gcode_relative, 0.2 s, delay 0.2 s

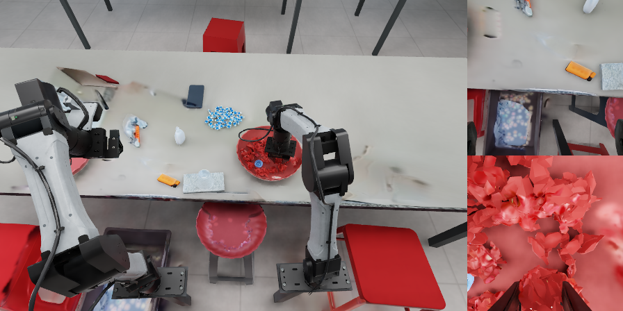R 394 -183 48, -1 -8 -100, -29 -95 8, 29. L 273 331 312, 45 0 -89, 1 -100 1, 98. Camera -113 4 844, 56 -2 -83, -3 -100 0

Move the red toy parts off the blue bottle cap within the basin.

T1 G91 G1 X0.7 Y-0.4 Z2.0 A0.0 B0.0 C-0.2 S46.1
